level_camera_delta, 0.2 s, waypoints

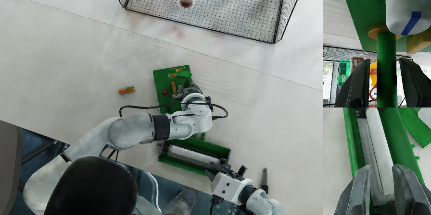R 124 813 67, -62 54 57, 47 -32 82, 22. L 63 812 295, -14 69 71, -98 1 -20, 26. Camera 889, -1 96 28, 100 1 0

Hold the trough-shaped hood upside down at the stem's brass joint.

R476512481502485482499 L503490490501501501501
